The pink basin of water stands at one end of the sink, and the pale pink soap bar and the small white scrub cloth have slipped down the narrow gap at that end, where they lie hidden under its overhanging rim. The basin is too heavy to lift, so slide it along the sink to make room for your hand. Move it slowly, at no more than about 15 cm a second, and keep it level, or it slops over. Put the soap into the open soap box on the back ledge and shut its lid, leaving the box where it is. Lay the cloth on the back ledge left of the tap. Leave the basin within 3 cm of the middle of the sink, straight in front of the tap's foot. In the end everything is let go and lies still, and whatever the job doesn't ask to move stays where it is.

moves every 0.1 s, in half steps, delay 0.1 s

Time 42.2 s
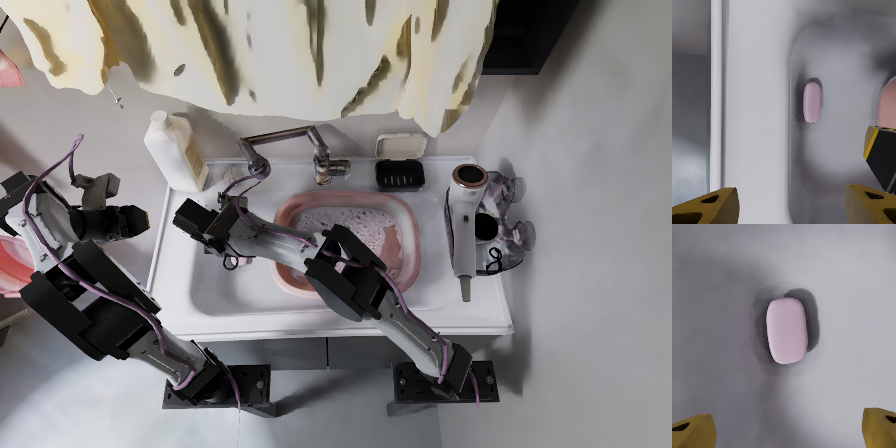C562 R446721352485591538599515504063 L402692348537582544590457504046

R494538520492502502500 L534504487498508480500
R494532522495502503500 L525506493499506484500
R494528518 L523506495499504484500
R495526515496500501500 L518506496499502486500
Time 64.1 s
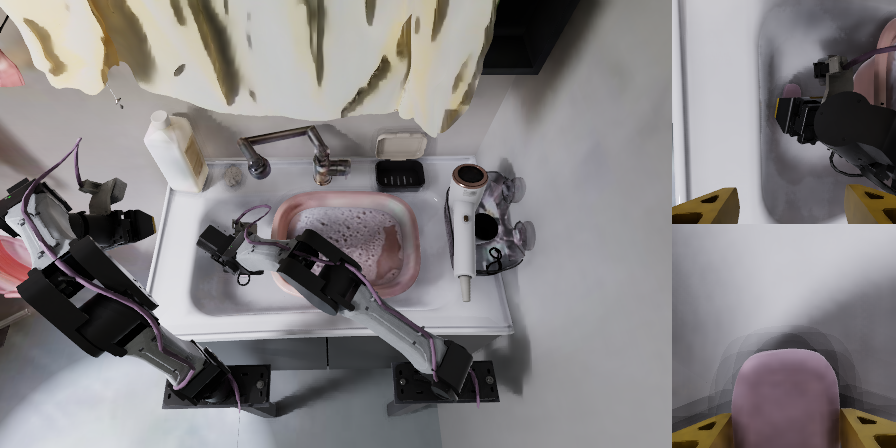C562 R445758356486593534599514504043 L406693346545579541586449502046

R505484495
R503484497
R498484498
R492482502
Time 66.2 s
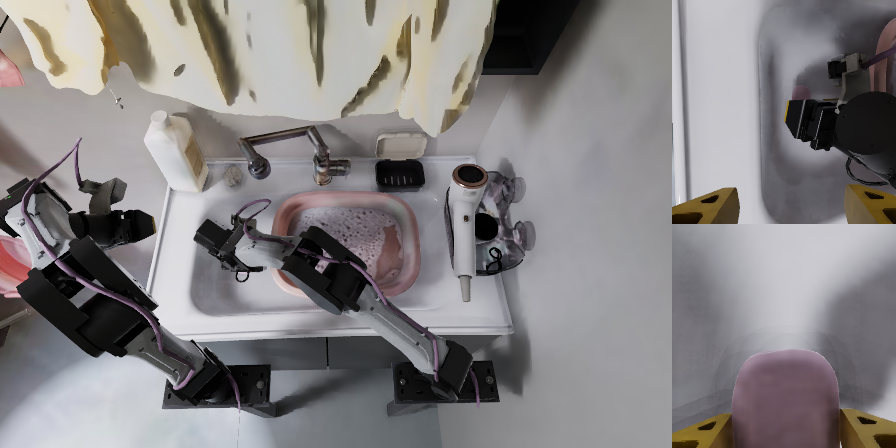C562 R446751354486594532599514504043 L406693346545579541586449502046

R490486508505500503500
R488486509505500503500
R492490510
R493492508
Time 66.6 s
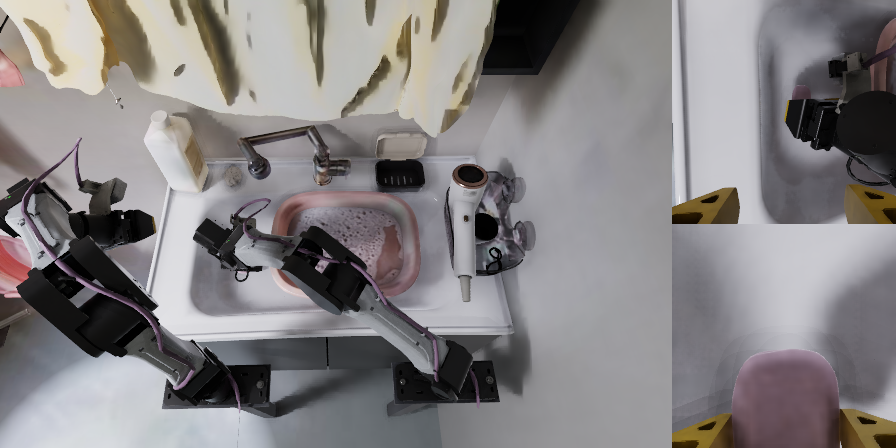C562 R445749355485593533599515504043 L406693346545579541586449502046

R497496507
R499496504
R499496504
R499498504
R498498502
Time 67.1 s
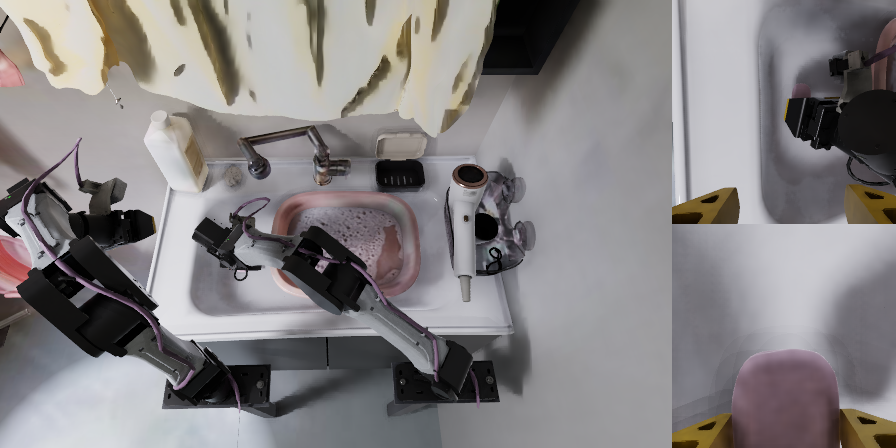C562 R445749355485593534599515504043 L406693346545579541586449502046

hold
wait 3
R500478498
R499454494
R503418493500502500500
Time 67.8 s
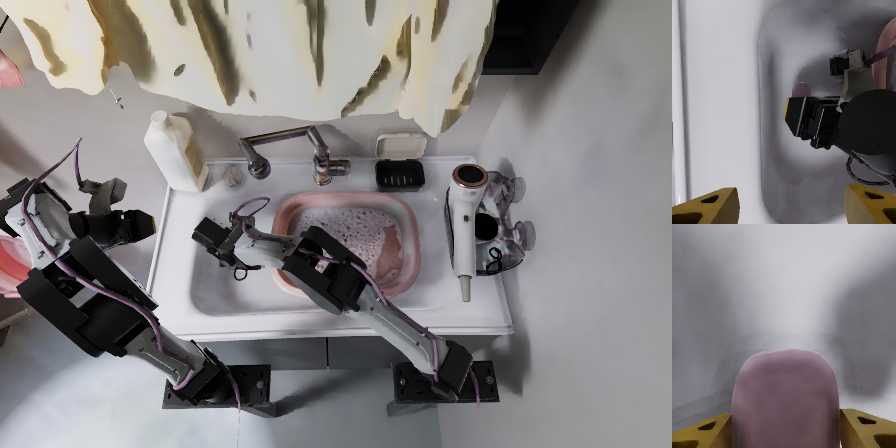C562 R445748356485593534599515503043 L406693346545579541586449502046

R503388493
R510376490502504500500
R519380486
R546406478503504493500
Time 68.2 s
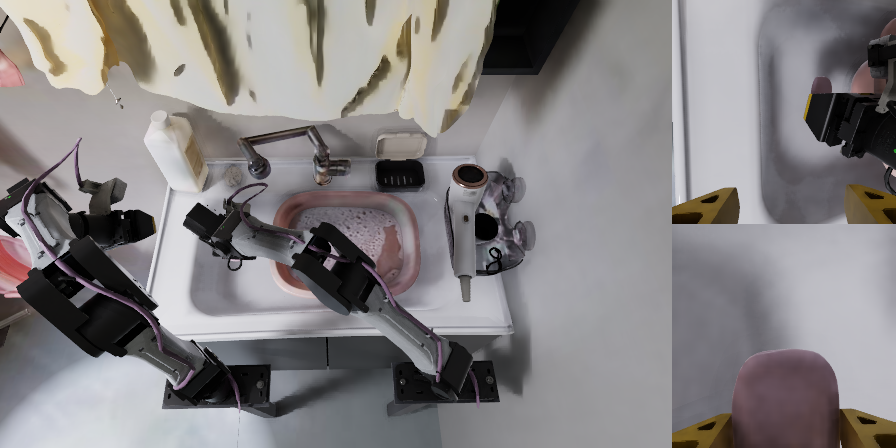C562 R444728357482591537598519503043 L406693346545579541586449502046

R568428473504504489500
R588456473507504486500
R597476475507502484500
R586490482509502486500
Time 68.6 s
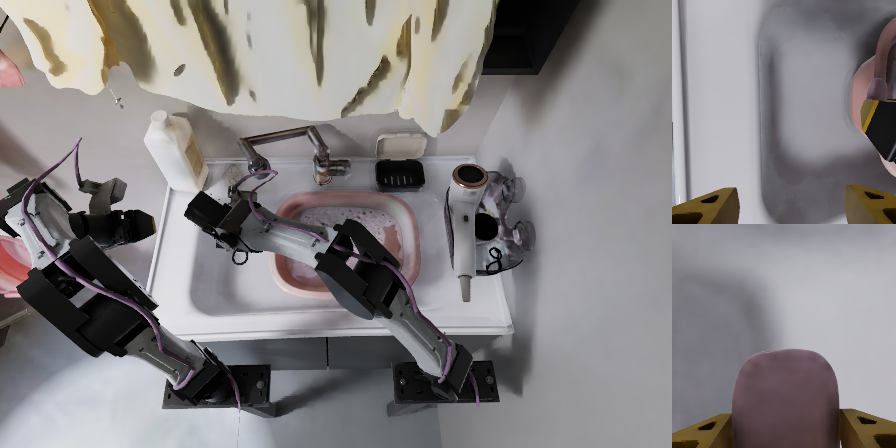C562 R455715353485590541599516502043 L406693346545579541586449502046

R583492488512500489500
R582488493514500491500
R581486497512500491500
R584484509515502493500
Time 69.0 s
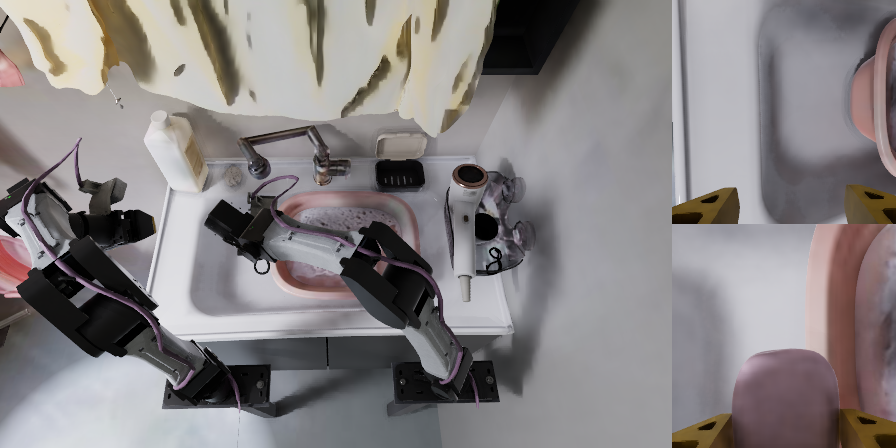C562 R467711349488588546599511503043 L406693346545579541586449502046

R587486516515502493500
R585496515512502491500
R584498521512502489500
R583500527512500489500
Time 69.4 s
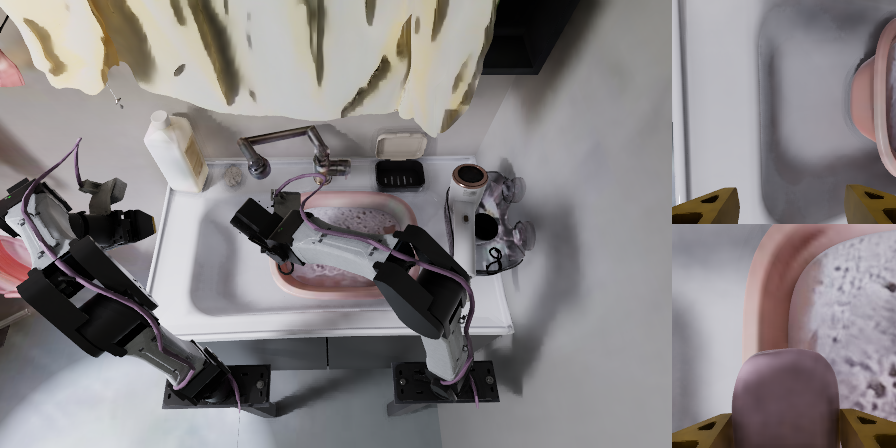C562 R480707351490585552599510502043 L406693346545579541586449502046

R579504526510500490500
R582504532510500490500
R579504536510500492500
R577508535510498492500
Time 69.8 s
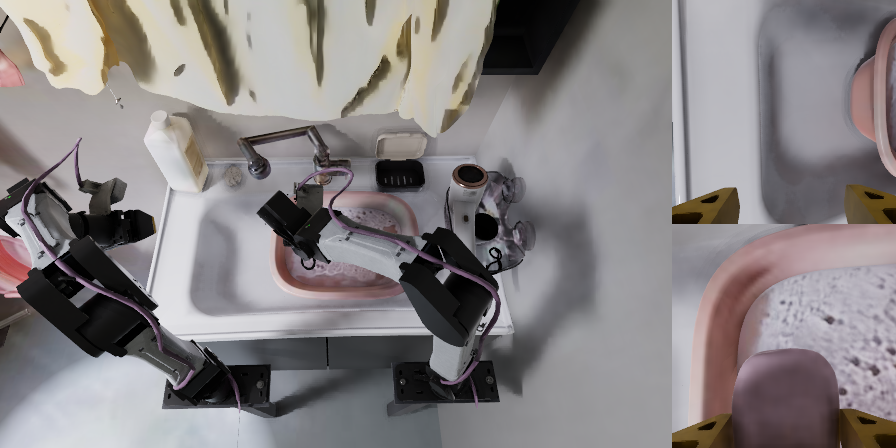C562 R492705356494582557600507501043 L406693346545579541586449502046

R578510541510498490500
R577510543510498490500
R572510542508498490500
R572512542509496492500
